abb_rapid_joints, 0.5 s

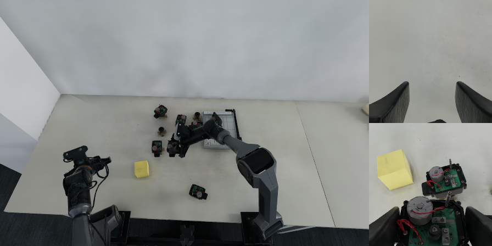R joints 31 117 -78 66 48 -94, 324 71 95, -3 76 -65, 99 -9 -15, 64. L joints 25 44 -29 -2 40 1, 197 386 171, 58 28 -77, 44 -90 0, 45. Camera -94 -2 937, 54 2 -84, 4 -100 0
T_ROB_R: MoveAbsJ [31.1,117.4,-78.1,66.0,48.0,-94.1], vmax, fine, tool0;
T_ROB_R: g_MoveTo 64.4;
T_ROB_L: MoveAbsJ [25.1,43.9,-29.2,-1.5,39.6,1.1], vmax, fine, tool0;
T_ROB_L: g_MoveTo 45.5;

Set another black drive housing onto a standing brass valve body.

T_ROB_R: MoveAbsJ [30.7,119.4,-80.8,70.6,47.3,-94.4], vmax, fine, tool0;
T_ROB_R: g_MoveTo 50.2;
